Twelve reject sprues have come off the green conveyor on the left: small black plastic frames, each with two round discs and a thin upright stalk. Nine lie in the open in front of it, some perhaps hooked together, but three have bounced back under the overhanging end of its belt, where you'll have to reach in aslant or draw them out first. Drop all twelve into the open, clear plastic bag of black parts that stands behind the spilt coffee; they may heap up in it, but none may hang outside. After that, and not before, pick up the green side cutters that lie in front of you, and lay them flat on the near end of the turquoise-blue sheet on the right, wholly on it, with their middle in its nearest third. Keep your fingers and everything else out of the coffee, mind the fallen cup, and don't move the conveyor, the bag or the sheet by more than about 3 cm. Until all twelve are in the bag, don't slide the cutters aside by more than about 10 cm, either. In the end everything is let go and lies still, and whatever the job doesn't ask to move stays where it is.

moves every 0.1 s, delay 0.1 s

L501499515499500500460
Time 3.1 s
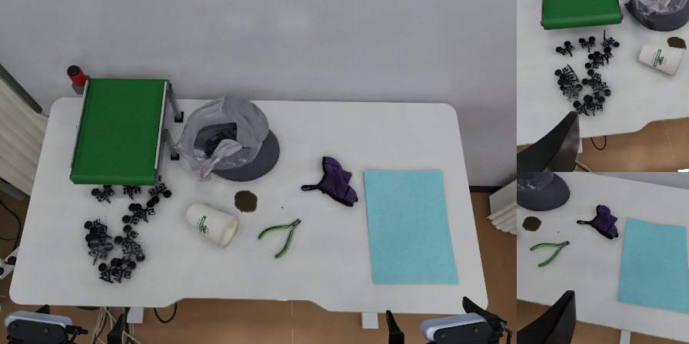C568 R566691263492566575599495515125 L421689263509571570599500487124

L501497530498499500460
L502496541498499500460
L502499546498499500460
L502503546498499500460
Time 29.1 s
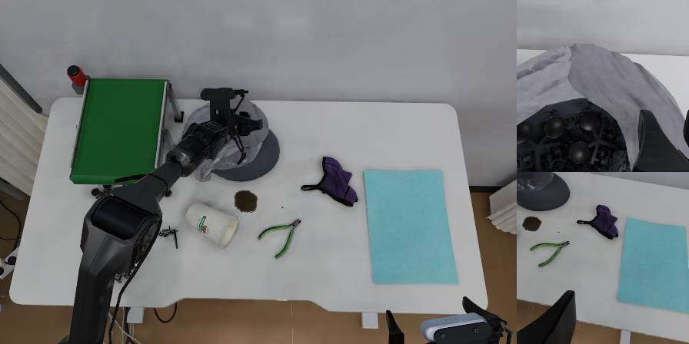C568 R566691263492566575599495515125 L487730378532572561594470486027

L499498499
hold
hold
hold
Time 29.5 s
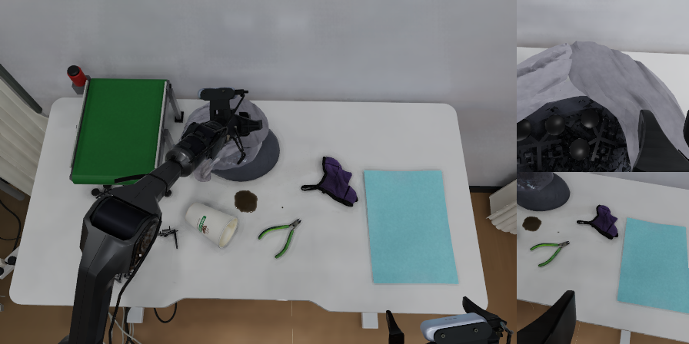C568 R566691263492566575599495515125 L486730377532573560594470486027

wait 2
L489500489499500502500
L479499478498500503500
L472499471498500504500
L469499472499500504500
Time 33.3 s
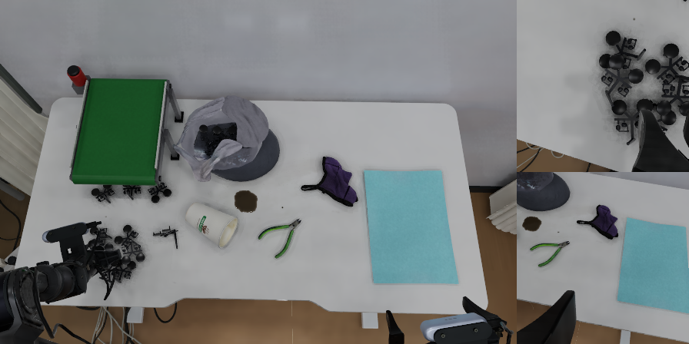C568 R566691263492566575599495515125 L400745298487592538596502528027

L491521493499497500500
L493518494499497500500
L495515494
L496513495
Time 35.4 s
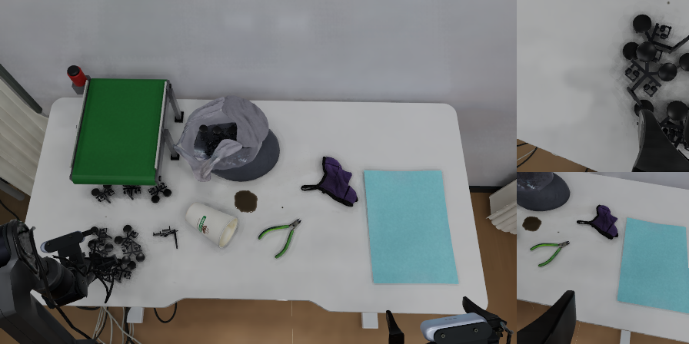C568 R566691263492566575599495515125 L395757296484592536594503534027

L490528503500497501500
L490524510502498501500
L491522513
L492519512
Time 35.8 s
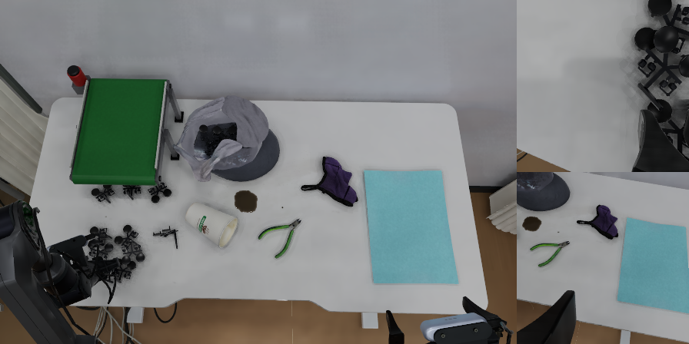C568 R566691263492566575599495515125 L393766296484593534593503536027

L494515510
L495507507501499501488
L497503504500499501488
L498500504500499501493
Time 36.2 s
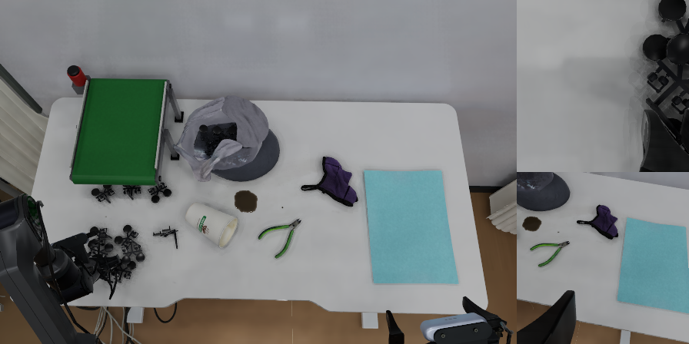C568 R566691263492566575599495515125 L392771298483592535593503537019

L498500503
L498500502
L498500502
L499500501500500501484
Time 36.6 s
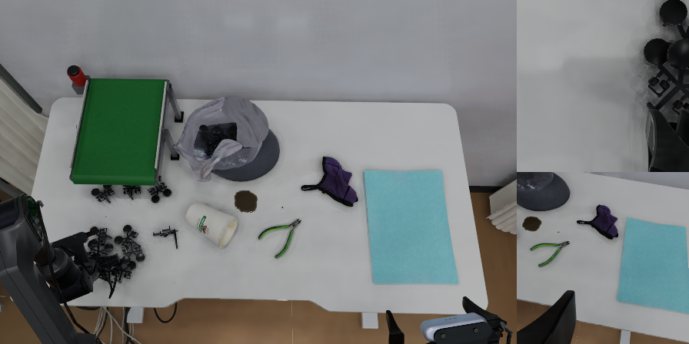C568 R566691263492566575599495515125 L391771299483592535593503537016

L500501500500500500484
hold
hold
hold
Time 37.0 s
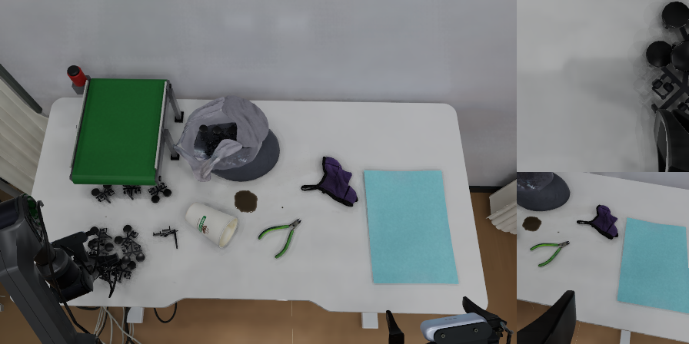C568 R566691263492566575599495515125 L391771299482592535593504538004

L501489500
L501478500
L501459499
L502446496
L503461493
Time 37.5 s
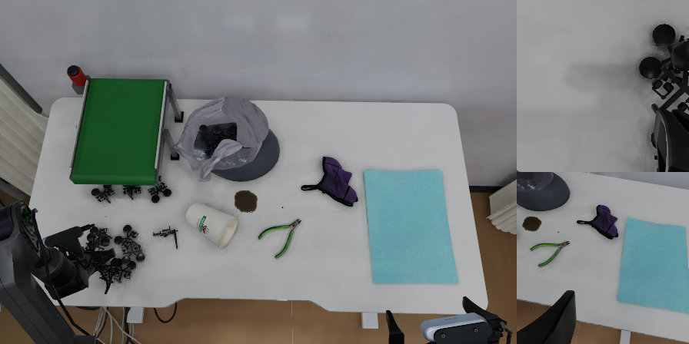C568 R566691263492566575599495515125 L390762301482591537593503538004

L503481492
L502495492
L501498494
L501499495
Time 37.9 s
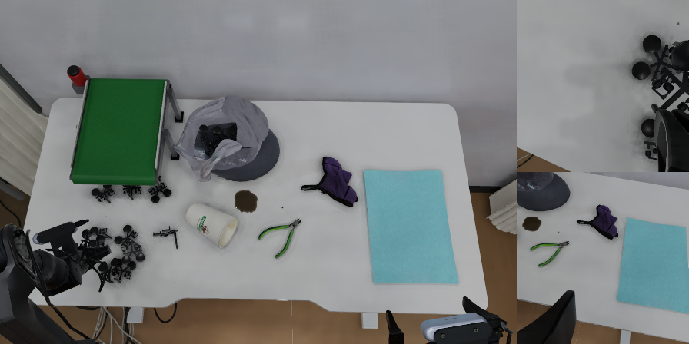C568 R566691263492566575599495515125 L391755301482592536593503538004

L501499495
L501499496
L500499498
hold
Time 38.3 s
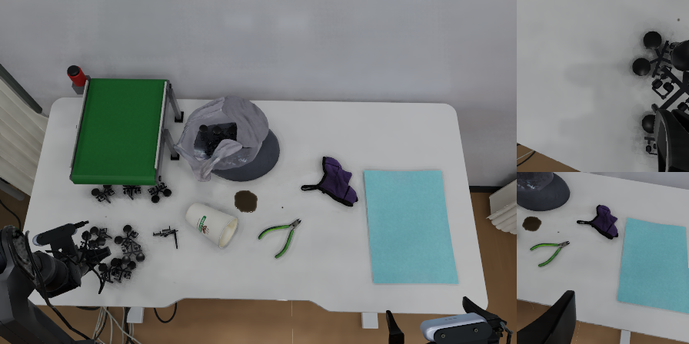C568 R566691263492566575599495515125 L391755300482592535593503537004

hold
hold
L509482508499504500497
L518463516499509499497
L528455523498513499497
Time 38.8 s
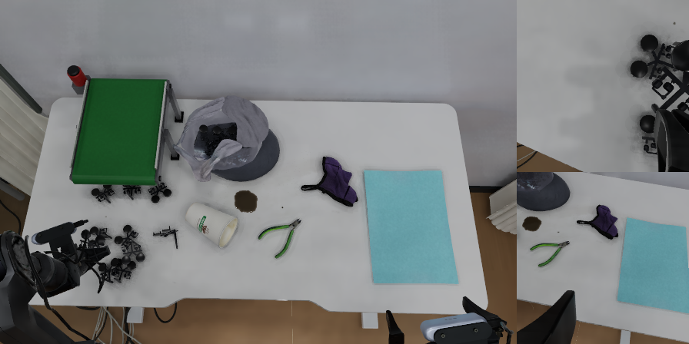C568 R566691263492566575599495515125 L392751301483592536593503535004

L531455530499515499497
L536458537499517499497
L539461539499517498497
L536468536499514498497
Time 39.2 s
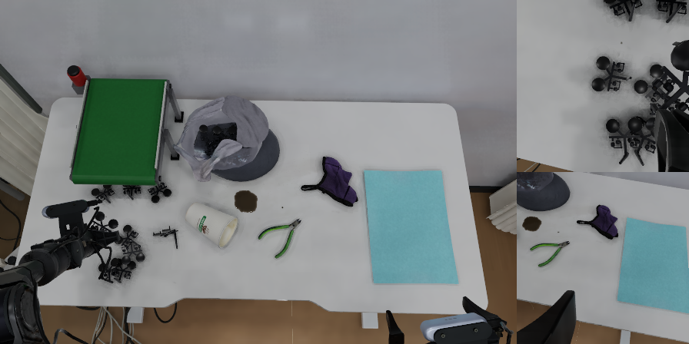C568 R566691263492566575599495515125 L403737309491593535598503518004

L533474533500513499497
L531478531500511499497
L531480532500510499497
L532481532500510498497
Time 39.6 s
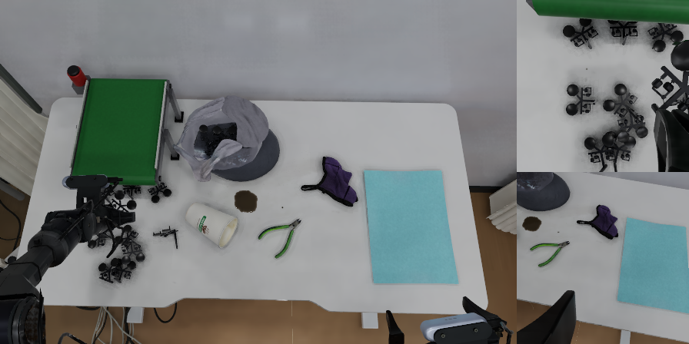C568 R566691263492566575599495515125 L414729319497594535600502503004

L532484531500510498497
L533487531499510499497
L534488532499509499497
L534489532499509499497
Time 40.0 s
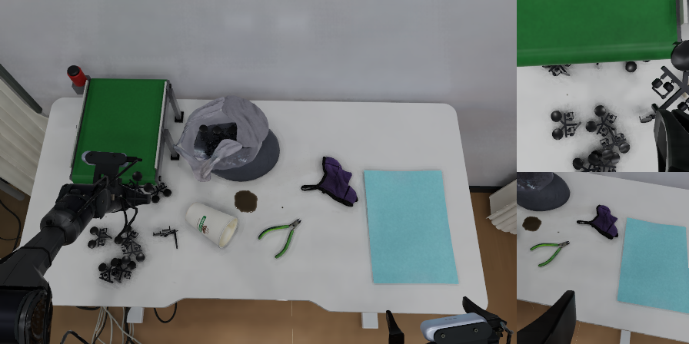C568 R566691263492566575599495515125 L423724329502594535600501491004

L535491532499508498497
L535492532499508499497
L535493531499508499497
L536495532499507499497
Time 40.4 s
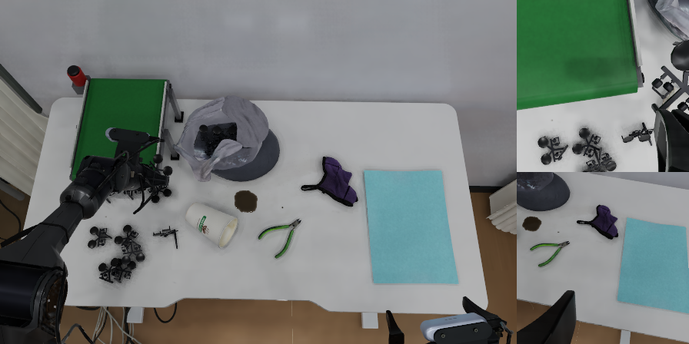C568 R566691263492566575599495515125 L434721338506594533598500482004

L536497532499507499497
L536499532499507499497
L536503531499506499497
L536507531499506499497
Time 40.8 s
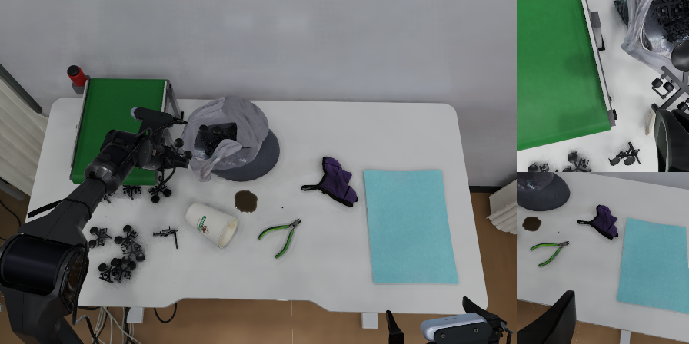C568 R566691263492566575599495515125 L444721348508595531597500474004

L535509530500506499497
L532517527500505499497
L529524524500504499497
L525525520500503499497
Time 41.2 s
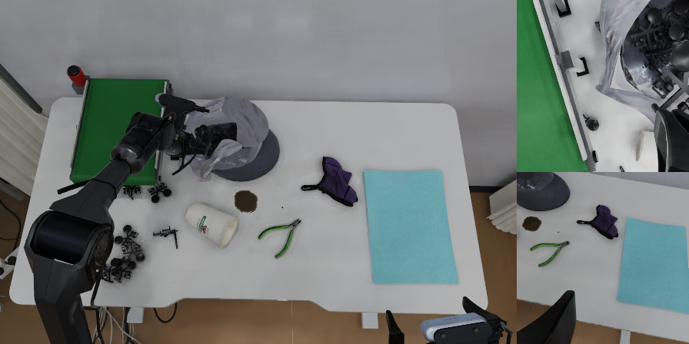C568 R566691263492566575599495515125 L454725357510595529595500469004

L520528515
L516530512
L512526510502501498497
L510520509503501498497
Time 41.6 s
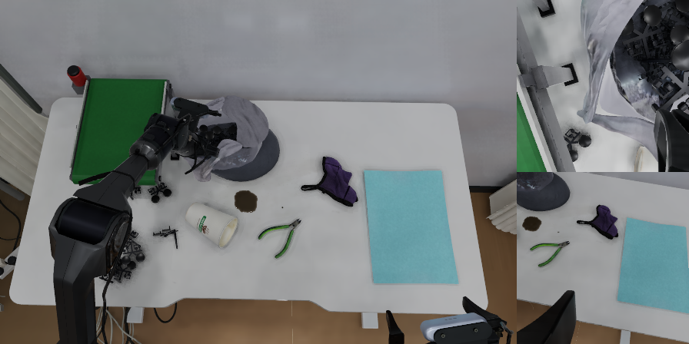C568 R566691263492566575599495515125 L458736360510596526594499467004

L509509508503501498525
L508503507503501498525
L507501505502501498517
L507500505
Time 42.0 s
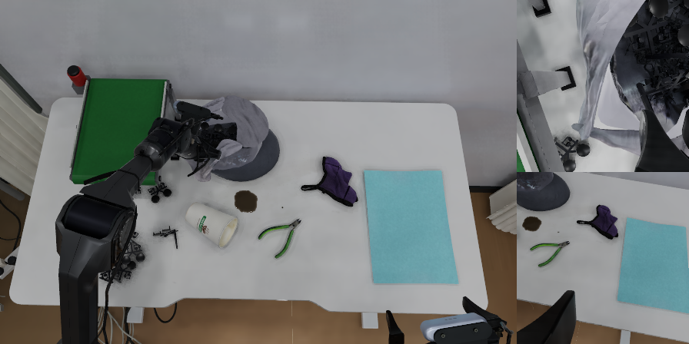C568 R566691263492566575599495515125 L459740361510596527594499467026

L507499505
L507499505
L506499504
L505477503
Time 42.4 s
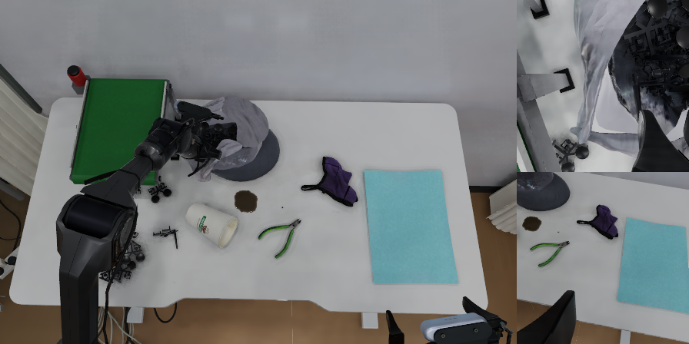C568 R566691263492566575599495515125 L459741361511595527594499466027

L504455502
L502460500
L501473499
L500490498
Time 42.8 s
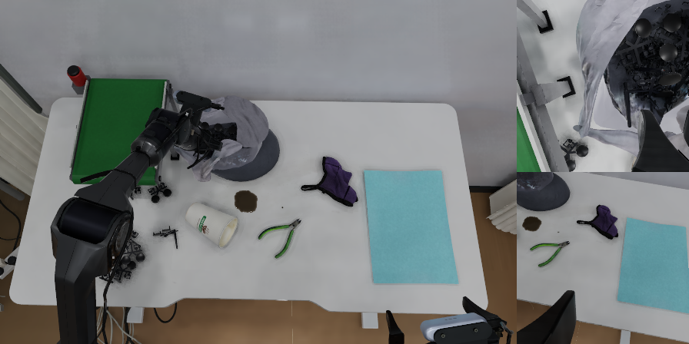C568 R566691263492566575599495515125 L461731363512595530594498466027

L500497496
L500497496
L500497497
L500497498
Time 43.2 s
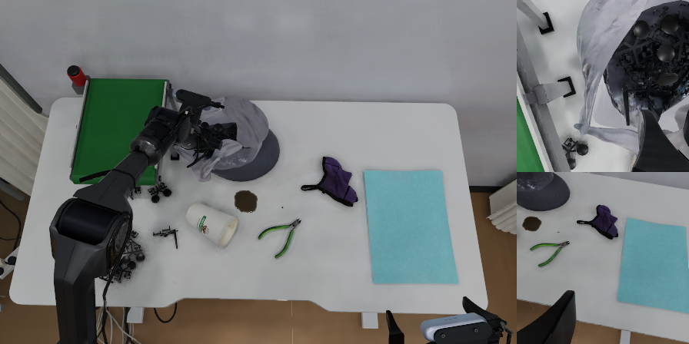C568 R566691263492566575599495515125 L461730363512595529594498466027

L499497499
L500497500
L500498500
hold
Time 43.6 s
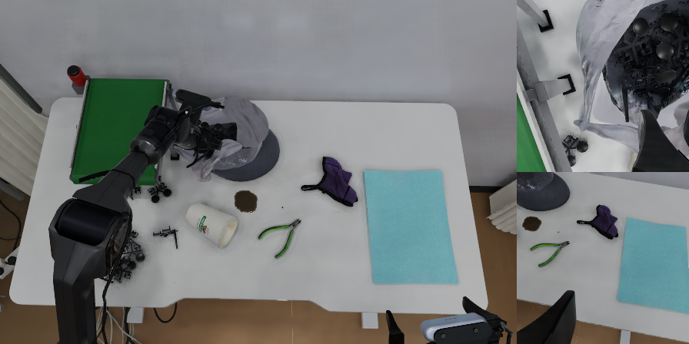C568 R566691263492566575599495515125 L461730362512595528594498466027

hold
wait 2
L492501487500496500500
L484501475500493499500
L480502470500491498500
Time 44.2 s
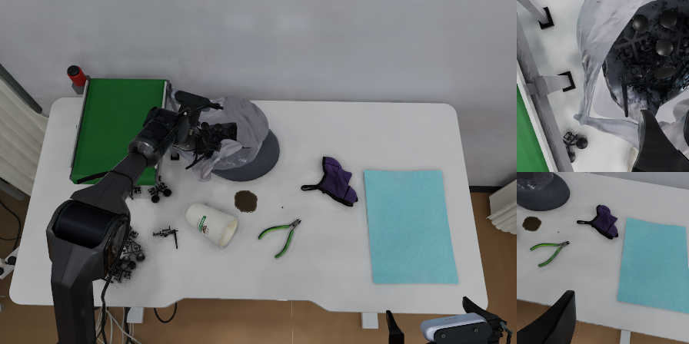C568 R566691263492566575599495515125 L460729359512595528595498467027

L476503469500489498500
L474503469501488498500
L473503470501488498500
L473503470501488498500
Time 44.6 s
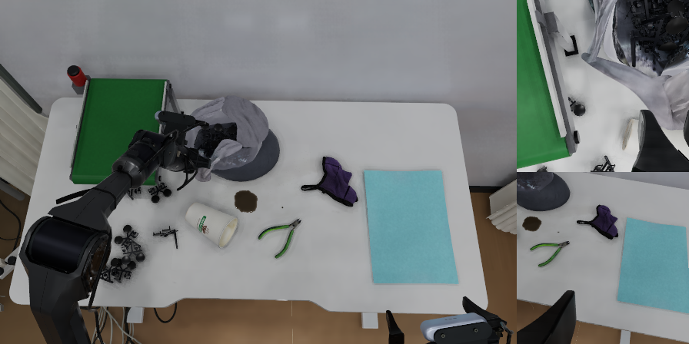C568 R566691263492566575599495515125 L453729348511595528597495478027

L473504469501488498500
L474504470500488499500
L473505470500488499500
L472505468501487498500
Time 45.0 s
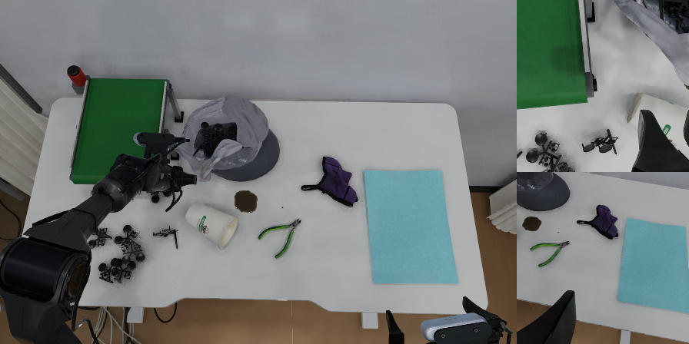C568 R566691263492566575599495515125 L446729337510595529599493491027

L473506469501488498500
L473507469501487498500
L473507468501486498500
L474507469500486498500
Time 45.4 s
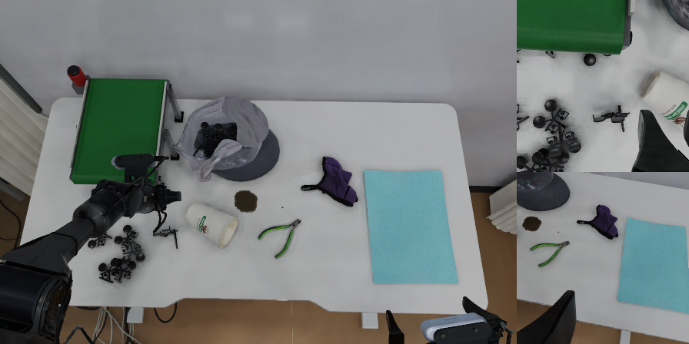C568 R566691263492566575599495515125 L437730326508595530599490504027

L474508469500486498500
L473508468500485499500
L474509469501485499500
L474510468501484498500
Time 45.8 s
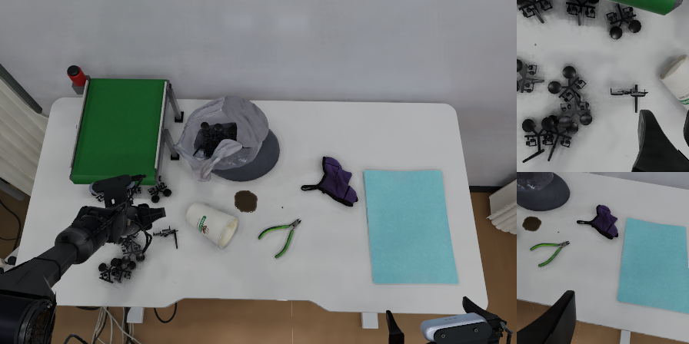C568 R566691263492566575599495515125 L429731315505595531597488521027

L473511467501484498500
L476510471501485499500
L476511471501483498500
L475513470501481498500
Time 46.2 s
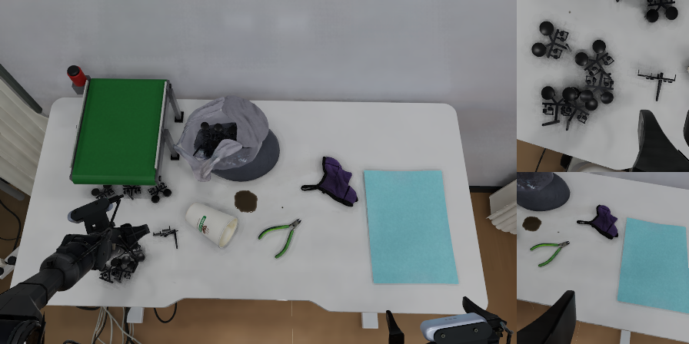C568 R566691263492566575599495515125 L421734304501595532592487537027

L479511475500485499500
L480513474500483499500
L477516473501482499500
L483513479501486499500
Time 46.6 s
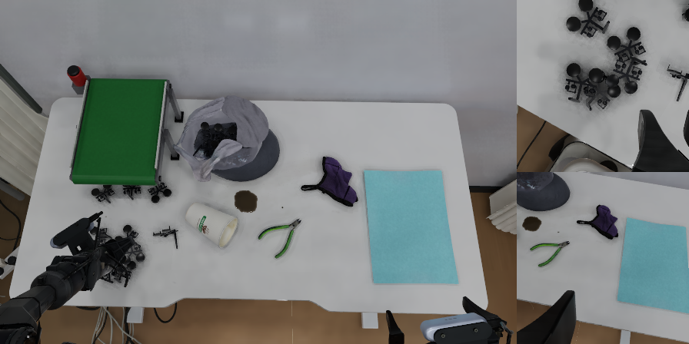C568 R566691263492566575599495515125 L413737296496595532583485554027

L484516480501486499500
L484520480500485499500
L485519480500486500500
L487520485499489500500
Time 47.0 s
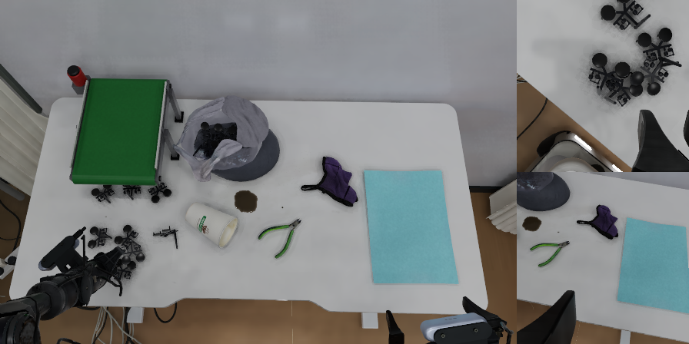C568 R566691263492566575599495515125 L408742290493594532572483567027

L490520490499492500500
L492519492499495500500
L494516493500496500500
L496514493
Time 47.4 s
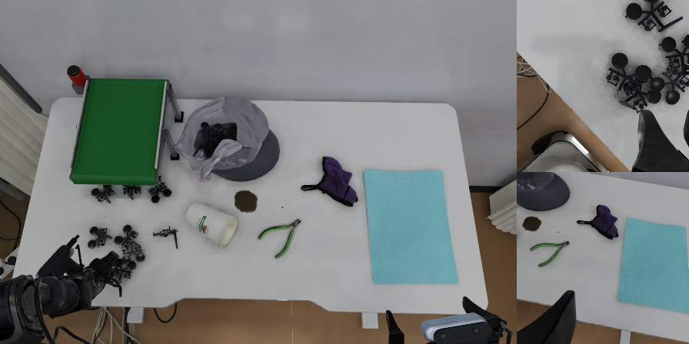C568 R566691263492566575599495515125 L404747288490594532566483573027

L497512493499498500500
L498512492499498500500
L498511492499498500500
L497511492499497499500
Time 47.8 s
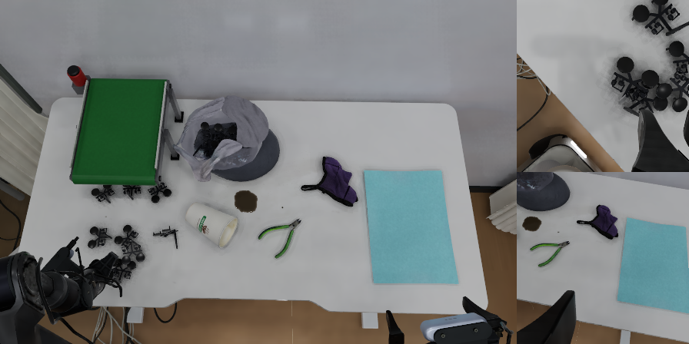C568 R566691263492566575599495515125 L403751288488594532565482574027

L498509493
L500506493
L501504493
L501503493
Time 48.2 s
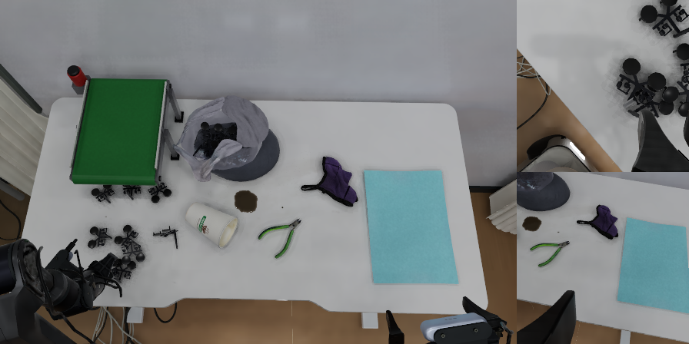C568 R566691263492566575599495515125 L402752288488594532563482576027

L501503493
L502503493
L502503494
L501502497
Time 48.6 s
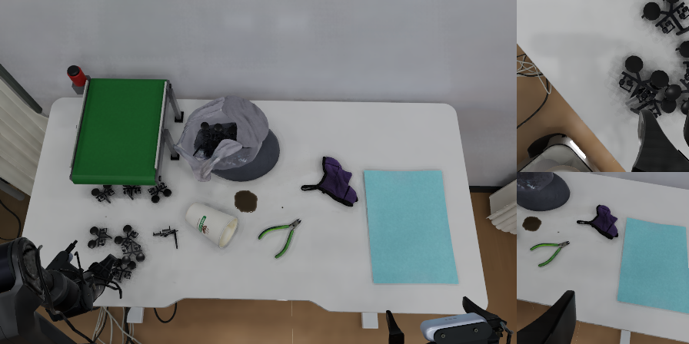C568 R566691263492566575599495515125 L402753287488594532562482576027

hold
hold
hold
L497514501500499501500
L493529502
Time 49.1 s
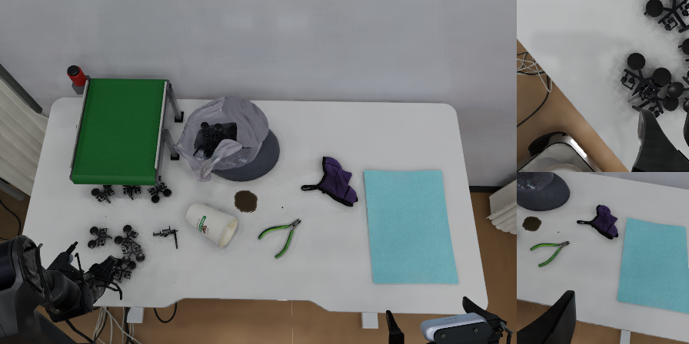C568 R566691263492566575599495515125 L403754286488594531562483576027

L492527505501498501500
L491524511
L492523515
L494519514
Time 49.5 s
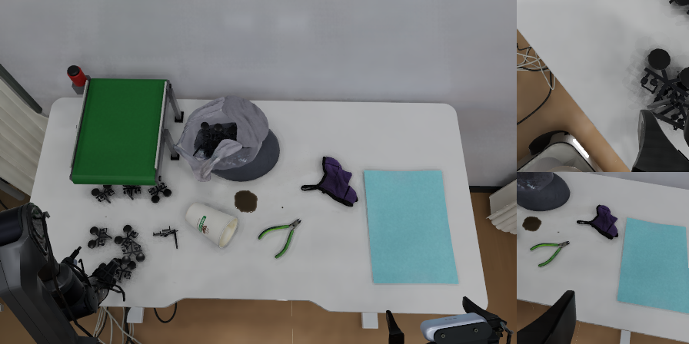C568 R566691263492566575599495515125 L401763285488595529560484578027

L495515512
L497508510502501501487
L497503508502501501487
L498501507501501501493
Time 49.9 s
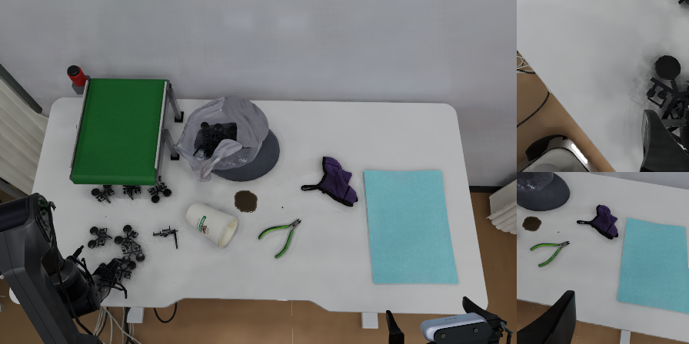C568 R566691263492566575599495515125 L400768287488595529560484578019

L498500506
L498501506
L498501505
L499500504501501500485
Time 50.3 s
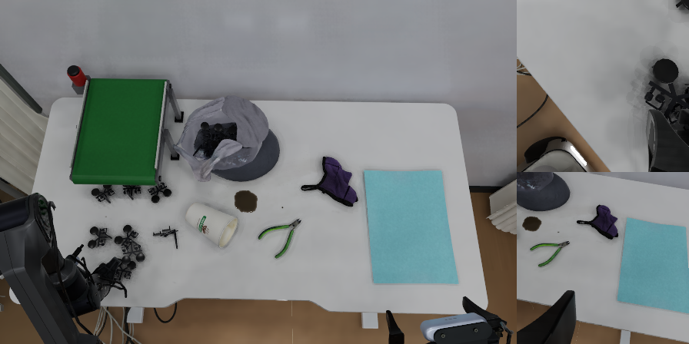C568 R566691263492566575599495515125 L400768288487594530560483578015

L500500502500501500485
hold
hold
hold
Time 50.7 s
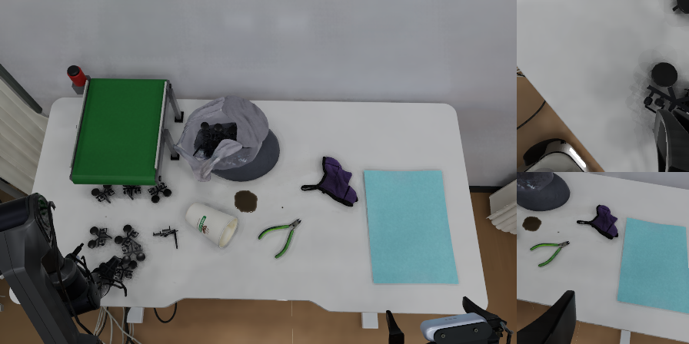C568 R566691263492566575599495515125 L400768289487594531561483578004

L500489500
L500478500
L500459499
L501446494
L503462491
